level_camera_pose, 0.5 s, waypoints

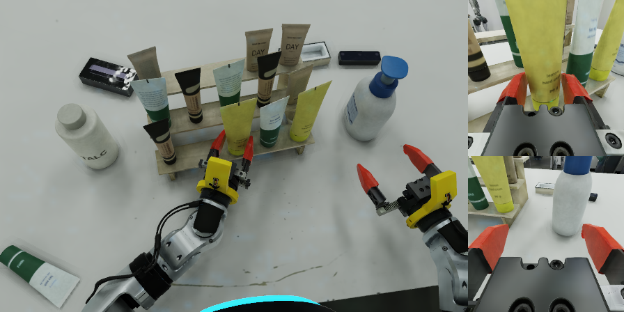R 253 550 243, -38 18 91, 92 1 39, 87. L 6 553 287, 31 2 95, 95 2 -31, 39. Camera 639, 0 91 41, 100 0 0
R563638311462518591592501539087 L501638322531502595595502469039

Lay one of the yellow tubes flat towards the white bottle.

R563638311462518591592501538087 L501636322531502595595501469030
